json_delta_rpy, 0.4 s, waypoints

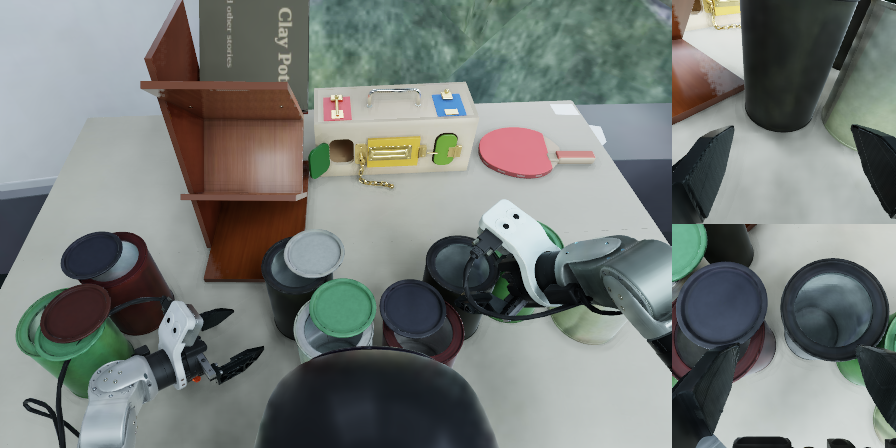R 334 -151 180, 44 46 -77, 71 -70 -2, 80. L 320 170 74, 61 -75 -26, -75 -65 11, 81. Camera 7 7 674, 65 4 -76, 3 -100 -3

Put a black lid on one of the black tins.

{"right": {"position": {"x": -37.6, "y": 50.7, "z": -8.8}, "rotation": {"roll": -0.5, "pitch": 0.1, "yaw": 9.5}, "grip": 1.00}, "left": {"position": {"x": 0.0, "y": 0.1, "z": 0.0}}}
